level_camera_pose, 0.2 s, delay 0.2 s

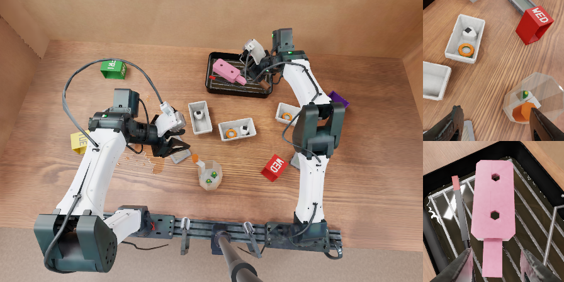R 143 747 586, -55 71 43, 61 -1 80, 37. L -74 656 263, 78 61 13, 31 -21 -93, 53. Camera 858, 1 93 37, 100 -1 0
R536687397445571543561499580037 L481664316578561513531479407053

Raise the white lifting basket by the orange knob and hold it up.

R536687396445572543560499580037 L481662309584553511518493402054
